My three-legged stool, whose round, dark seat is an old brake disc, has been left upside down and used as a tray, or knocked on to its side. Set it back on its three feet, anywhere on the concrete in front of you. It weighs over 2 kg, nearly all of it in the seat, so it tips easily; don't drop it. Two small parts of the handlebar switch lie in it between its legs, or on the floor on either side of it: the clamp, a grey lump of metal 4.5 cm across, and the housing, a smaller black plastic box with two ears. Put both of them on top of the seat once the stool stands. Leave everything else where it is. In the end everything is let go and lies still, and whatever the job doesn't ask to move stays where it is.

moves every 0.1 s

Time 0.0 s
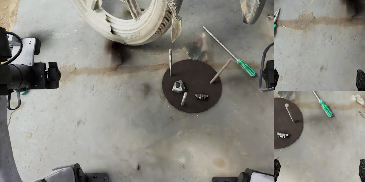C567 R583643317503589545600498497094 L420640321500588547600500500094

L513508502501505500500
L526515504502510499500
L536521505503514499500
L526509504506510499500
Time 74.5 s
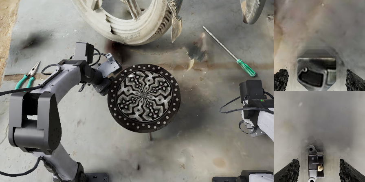C567 R591709301544589508521498402050 L455709347536591522556498417071

R499510504501497501500 L499509497
R498509503500497502500 L499509496
R498509502500497502500 L499510496
R498509502500497502500 L499508496
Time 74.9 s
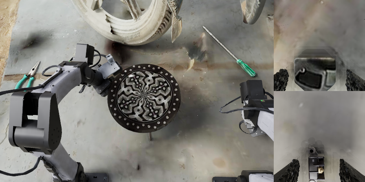C567 R591710301544589508522498402050 L455710347536591522556498418071

R497508502 L499504499
R497505502
R497503502
R498501501
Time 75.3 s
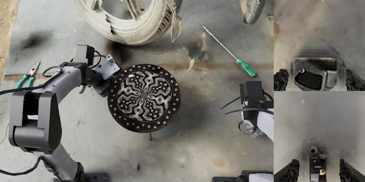C567 R590711301543590510524499403050 L455711347535591523557499418071

hold
hold
R500500499499500500460 L500501499500501500460
R500500499499501499460 L500501499500501500460
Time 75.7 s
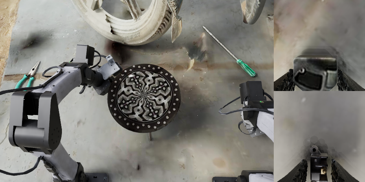C567 R590712301542590510524499403025 L455711346535591523557499418048

R500500499499501499470 L500500499500501500460
R500500500500500499482 L500500499500501500460
R501500500500501499482 L500500499500501500460
R501500500500501499483 L500500499500501500460
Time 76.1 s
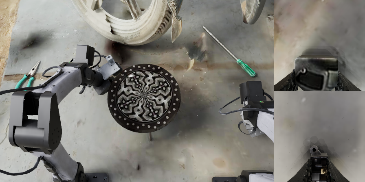C567 R590712301542590510524499403019 L455711346535591523557499418044

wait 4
R490482500500498500490 L493483495
R480464499500496500490 L487465492
R470453502500488500490 L483444491
R467449504501483500490 L482423494
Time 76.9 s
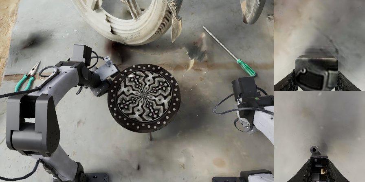C567 R583704305541590515533501406019 L452707343534592519556496417044

R479465497500487499490 L488431501504499499490
R484473493497488499490 L492436500503500498490
R485475493497487498490 L493446492
R480470499499483499490 L491443491
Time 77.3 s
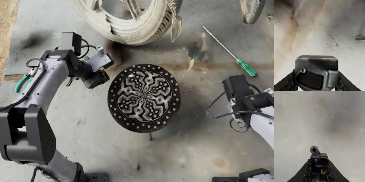C567 R576698305539590519545500411019 L449692345533592521555499417044

R478466503500481499490 L491437493
R478466502500481499490 L493433491502499497490
R478467502499481499490 L494432488502500497490
R478468500499480499490 L500433483502500497490
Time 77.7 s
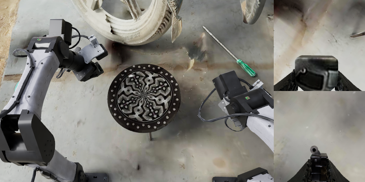C567 R568690308535590526560500420019 L446678345533592522556500417044

R479468500499480499490 L504434479501500496490
R478469500499480500490 L508436476501500496490
R478468500499480500490 L517443470501499496490
R476469500499479500490 L527451465501499496490
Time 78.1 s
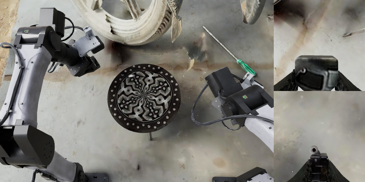C567 R561683310531589533574500432019 L448665342533592522555500416044

R476470500499479501490 L534457461500499496490
R476472499498479500490 L535465463501498497490
R476472499498479500490 L533472467501496497490
R475473500497479500490 L532479468502494498490
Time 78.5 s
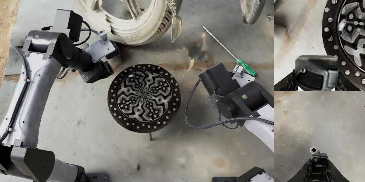C567 R554675312524589539585501447019 L462658332536591520551498414044

R475474500497479500490 L530487468501493499490
R476475500497479500490 L530491470501493500490
R475475499497478500490 L530490476503493499490
R474474499497478500490 L529493482505492498490
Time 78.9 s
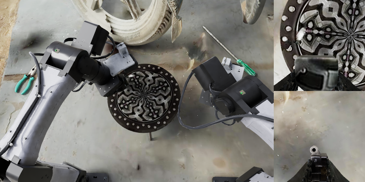C567 R546668315517589542593500463019 L474660321534593515550496414044

R475474499498478500490 L524495486506492497490
R478477498498480500490 L520495491507492497490
R483481497498483500490 L515492496507492496490
R484483496498485500490 L509492502507493496490
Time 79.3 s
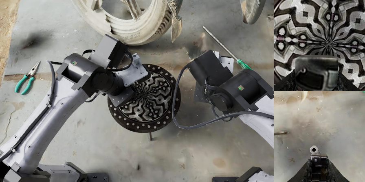C567 R540663316511589544598499479018 L481664315533593515552495415044

R485484496498486501490 L504494505507493496490
R486484496498487501490 L501494506508494496490
R488485496499489501490 L501493506508496496490
R488486496499490501490 L502491506508496495490
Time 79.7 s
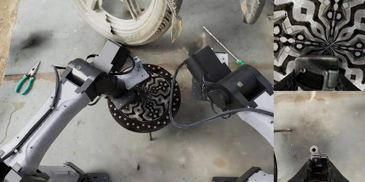C567 R537660317508590544599498487018 L481667315532593516554496416044

R489487495499490501490 L502491506507497495490
R489487496499490502490 L502494505506497496490
R490487496499491502490 L501496504505497497490
R492489495500493502490 L501495503504497497490
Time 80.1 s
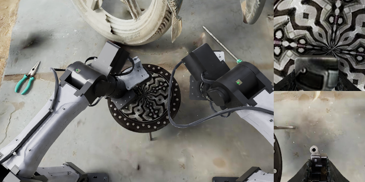C567 R535659317506590543600497492018 L482667316534592520554498416044

R493490495500494502490 L500495502503497498490
R494491494500495502490 L499495501503497499490
R495492495500495502490 L499495501502497499490
R495492495500496502490 L498495500502497499490
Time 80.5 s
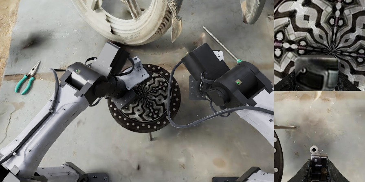C567 R535659317505590543600497494018 L482667316535592520554498416044

R495491495500496502490 L498495500502497499490
R496492496500497502490 L498495500502497499490
R498494497 L498495500
R500497497 L499495501
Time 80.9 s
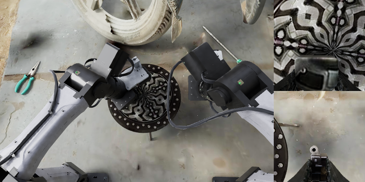C567 R533657316503590543600498497018 L481667316534591522556498417044

R501498498 L500495501
R500498499 L500495500
R500497500 L501495500
R501497500 L501496500
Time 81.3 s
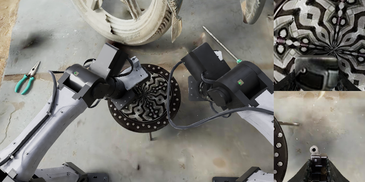C567 R533657316503591542600498497018 L481667316534591523557499418044

R501497500 L501497500
R501498500 L501498501
R501498500 L501498501
R501498500 L501498501
L501498501
L501498501
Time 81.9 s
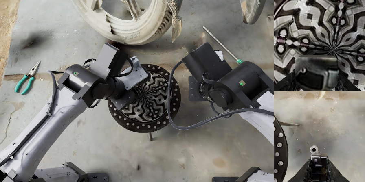C567 R534657316502590543600499497018 L481667316534591523557499418044

L501498500
L501498501
L501498501
hold
L501498500500500500525
L501498500500500500525
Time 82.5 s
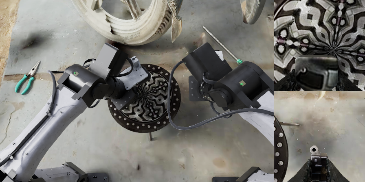C567 R534657316502590543600499497018 L481666316535591523557499418056

L501499500500500500522
hold
L500502499
L499502499
L499502499
L495488498
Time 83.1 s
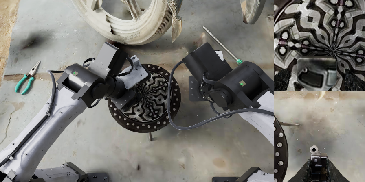C567 R534657316502590543600499497018 L481665316535591523557499418067

L491473497499498500500
L489466497
R485501501 L478474498499492501500
R470501501 L465488498496486502500
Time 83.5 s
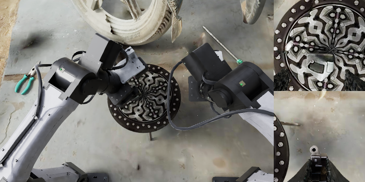C567 R532656316501590543600500498018 L479655317536589527559501419067

R462502502 L460495498496484502500
R459507504499502498490 L459492499498482501500
R462511504498504497490 L460491500499482501500
R461510504498505496490 L459492501499481501500
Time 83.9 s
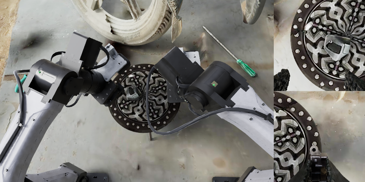C567 R519655316497590544600502502018 L470652317533589531569499428067

R461513503499506496490 L456493503499479502500
R462518503499506496490 L454491504500478501500
R472520502499506496490 L460491503501481501500
R485528503499505496490 L458490502501480501500
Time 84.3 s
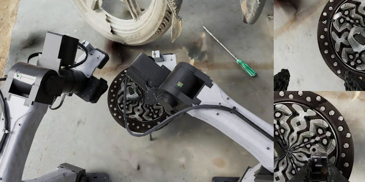C567 R504658316498590543600502501018 L456649318525589537583499445067

R495534503500505496490 L457490502500479501500
R499534503500504496490 L461492502500481501500
R497525504501503498490 L460492502500481501500
R495511506503503500490 L458491501500480501500
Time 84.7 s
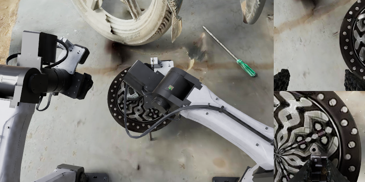C567 R504666315502591541600498500018 L444646320518589542592499461067

R495506506503503501490 L462491501500482501500
R497506504502503500490 L463491500500482501500
R498507503502502499490 L465494500500483501500
R498507503 L465495500499483501500
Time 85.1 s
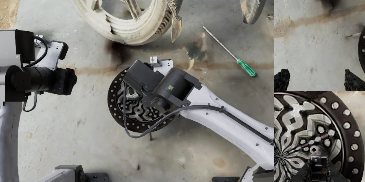C567 R504666316501591542600499499018 L434643321511588546597500477067

R499507502 L473497500499486501500
R499505502 L477497501499488501500
R500504501 L479500501498489500500
R500504501 L479501502498490500500
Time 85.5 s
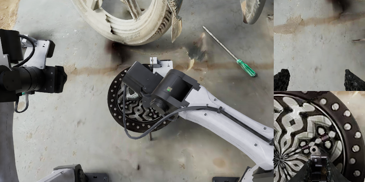C567 R504666316502590544600499497018 L428640320506587548599500488067

R500504500 L481502502498491500500
R500503500 L484503503497492501500
R499503500 L485503503497492501500
R499503500 L485503503497492501500
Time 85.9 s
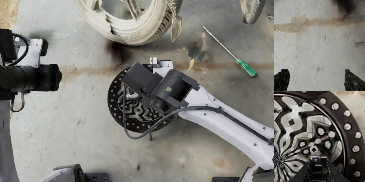C567 R504667316502590544600499497018 L425639321504587549600499492067

R500502500 L484504502497492500500
L486504502498493500500
L489504502498494500500
L491505502498496501500
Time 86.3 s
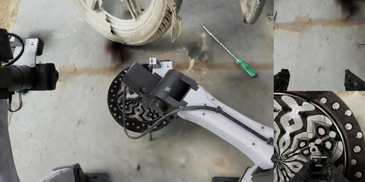C567 R503667316503590543600498497018 L423639321503587549600499496067

L492505502498496501500
L492505502498496501500
L492505502498496501500
L493505502498497501500
L495504502
L498502501
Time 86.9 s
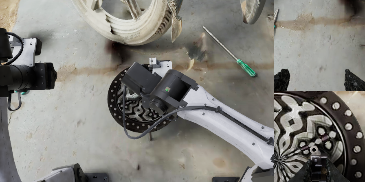C567 R503667316503590543600498497018 L421640321501588547600500499067

hold
hold
hold
hold
R500500499499500500524
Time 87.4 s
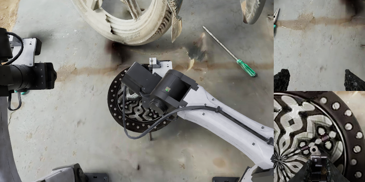C567 R503667316503590543600498497018 L421640321500588547600500499067

R500500499499500500524
R500500500499500500519
hold
hold
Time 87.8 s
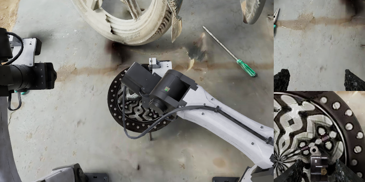C567 R503668316503590543600498497040 L421640321500588547600500499067

R499499499
R503479496
R506460493
R521459494
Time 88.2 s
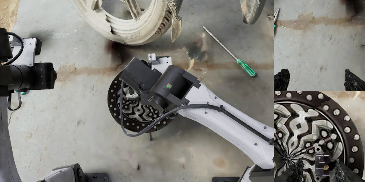C567 R502663317501590544600500498040 L421640321500588547600500499067

R538472492
R552487490497500496500
R542489490499499497500
R540486490
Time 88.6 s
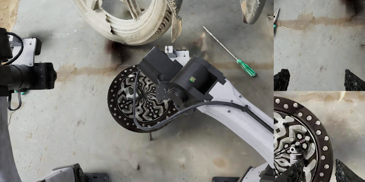C567 R514656317503590544600499495040 L421640321500588547600500499067

R541488492500497500500
R547490493
R537490494
R534489493501496500500
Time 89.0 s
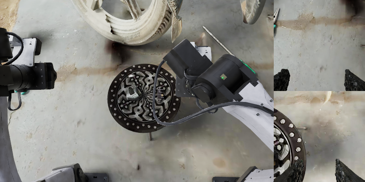C567 R526653318504590544600499494040 L421640321500588547600500499067

R536491493501495500500
R544492492500496500500
R534491494501497500500
R531489493502495501500
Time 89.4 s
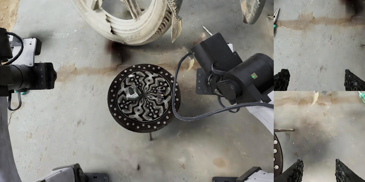C567 R539651318505590544600498493040 L421640321500588547600500499067

R533492493501494500500
R542492493500496500500
R531491493501496501500
R528491491501494501500
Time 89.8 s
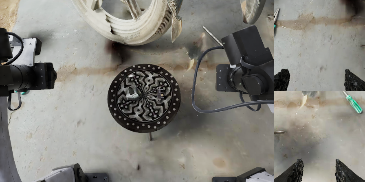C567 R551649319506590544600498492040 L421640321500588547600500499067

R531493491500493501500
R539492492501494500500
R528493491501494500500
R524493490501493500500
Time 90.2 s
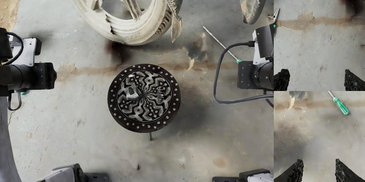C567 R563647319507590544600497491040 L421640321500588547600500499067

R526493491501493501500
R532491492502494501500
R525489493503494501500
R516487494504492501500
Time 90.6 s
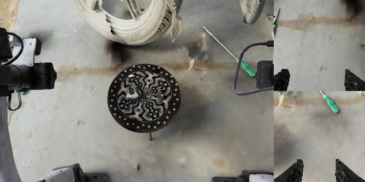C567 R575648318507591541600497491040 L421640321500588547600500499067

R512486495504492501500
R511486496504493501500
R509488497504494501500
R505491498503495501500
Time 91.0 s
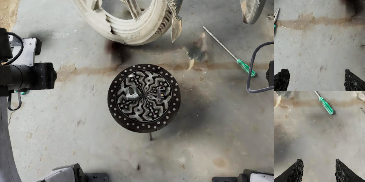C567 R580645318506590543600497493040 L421640321500588547600500499067

R504492499503495502500
R503493499503496502500
R504493500502496501500
R503494500502496501500
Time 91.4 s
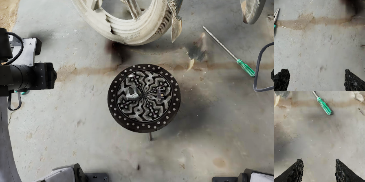C567 R583645317505590543600497494040 L421640321500588547600500499067

R502493500502496501500
R500494499502497501500
R497494500503497502500
R496495500503497502500
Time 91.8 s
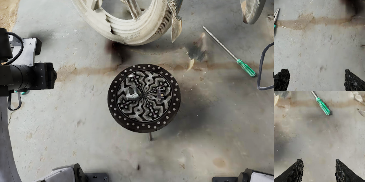C567 R584644318505590543600497495040 L421640321500588547600500499067

R496495500503498502500
R496495500503498501500
R497495500502498501500
R498495500
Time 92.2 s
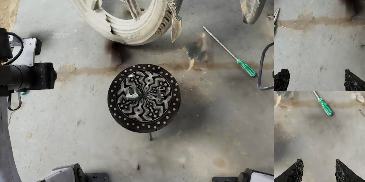C567 R583644318503590544600498497040 L421640321500588547600500499067

R499496499
R499498499
R500499498
R500499498
R500499498
R500499498
hold
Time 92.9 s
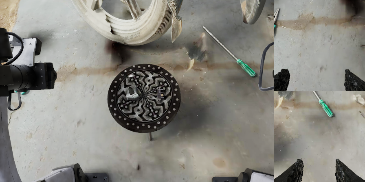C567 R583643318502589545600499498040 L421640321500588547600500499067

hold
hold
hold
hold
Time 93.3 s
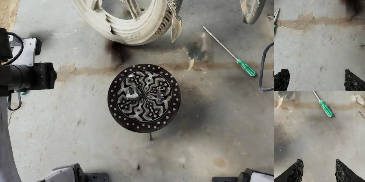C567 R583643318502589545600499497040 L421640321500588547600500499067

hold
hold
hold
hold
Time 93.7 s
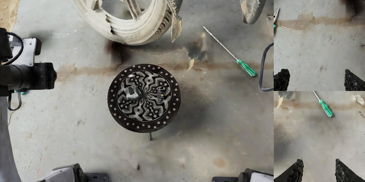C567 R583643317502589545600499497040 L421640321500588547600500499067

hold
hold
hold
hold
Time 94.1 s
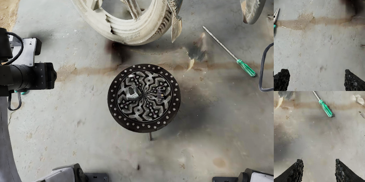C567 R583643317502589545600499497040 L421640321500588547600500499067

hold
hold
hold
hold
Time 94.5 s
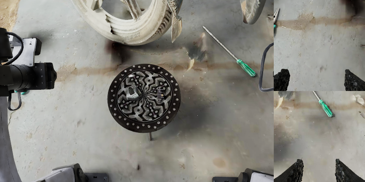C567 R583643317502589545600499497040 L421640321500588547600500499067

done
